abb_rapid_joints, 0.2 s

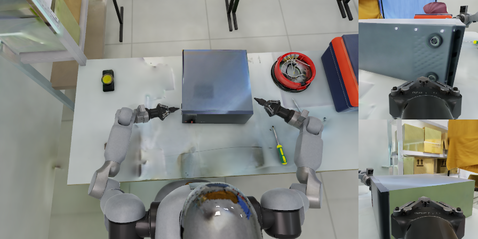R joints -57 52 36 56 34 15 -81, 514 -343 139, 57 82 -4, 82 -57 0, 0. L joints 50 -61 -8 -67 -15 -4 63, 520 56 39, 26 -91 -33, -96 -27 1, 0. Camera 65 59 1228, 31 -1 -95, -5 -100 -1
T_ROB_R: MoveAbsJ [-57.2,52.3,35.6,56.2,34.1,14.8,-80.7], vmax, fine, tool0;
T_ROB_R: g_MoveTo 0.0;
T_ROB_L: MoveAbsJ [50.1,-61.0,-8.2,-66.6,-15.1,-3.7,62.8], vmax, fine, tool0;
T_ROB_L: g_MoveTo 0.0;

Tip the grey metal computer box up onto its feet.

T_ROB_R: MoveAbsJ [-59.3,50.2,32.9,58.3,36.3,15.4,-78.8], vmax, fine, tool0;
T_ROB_L: MoveAbsJ [50.0,-61.1,-8.1,-66.4,-14.8,-3.7,62.5], vmax, fine, tool0;
